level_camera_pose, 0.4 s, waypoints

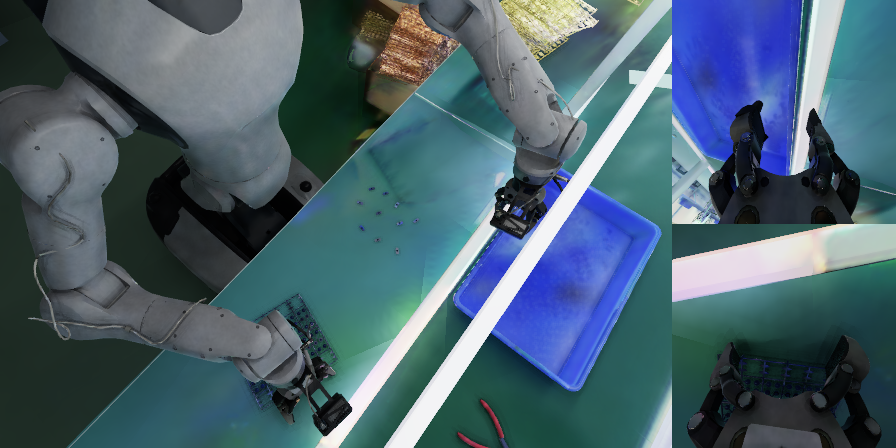R -53 865 -34, 27 90 -34, -75 -3 -66, 121. L 406 790 332, 8 94 -32, -76 27 59, 56. Camera 868, 0 92 38, 100 0 0
R487716241527590466425497434121 L601697333508594468424527559056

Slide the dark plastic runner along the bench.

R478716254528591468428497431121 L601708330507594468424526560055
